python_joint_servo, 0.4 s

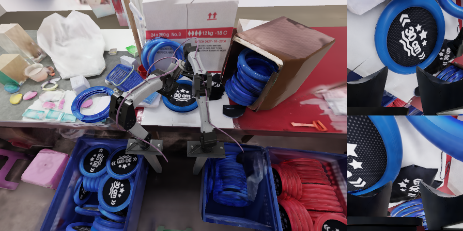R joints 13 145 147 -78 3 -60, 517 -112 92, 25 0 -97, 92 -31 23, 55. L joints -34 81 72 -56 -21 -91, 291 28 169, 52 9 -85, 76 -50 41, 57. Camera -299 -40 866, 52 6 -85, 5 -100 -4
right.servo_j([0.224, 2.533, 2.567, -1.360, 0.051, -1.040])
right.gripper.move(0.055)
left.servo_j([-0.591, 1.415, 1.252, -0.985, -0.368, -1.582])
left.gripper.move(0.057)

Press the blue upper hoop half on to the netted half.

right.servo_j([0.205, 2.711, 2.884, -1.468, -0.023, -1.019])
right.gripper.move(0.056)
left.servo_j([-0.622, 1.458, 1.129, -0.866, -0.408, -1.681])
left.gripper.move(0.056)
